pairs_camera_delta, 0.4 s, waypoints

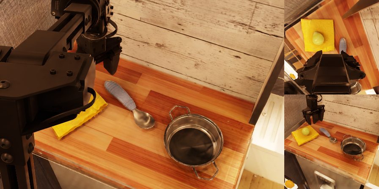R -78 -37 661, -7 61 79, 79 -45 42, 44. Camera 605, 0 -57 -82

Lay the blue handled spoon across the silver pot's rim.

position x=+52 y=+14 z=+21 rotation rx=-3.4 ry=-4.0 rz=-0.1 grip=-1
